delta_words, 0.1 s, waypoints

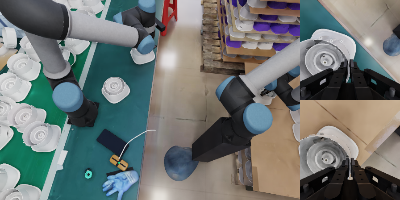R 778 1104 559, 0 100 0, -86 0 -52, 3. L -13 807 694, 0 100 0, 62 0 -79, 4. Camera 1205, 0 91 42, 100 0 0

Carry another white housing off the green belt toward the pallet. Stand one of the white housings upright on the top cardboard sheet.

R right 1 up 2 away 1 tipaway 0 close 3 L down 1 tipaway 0 close 4
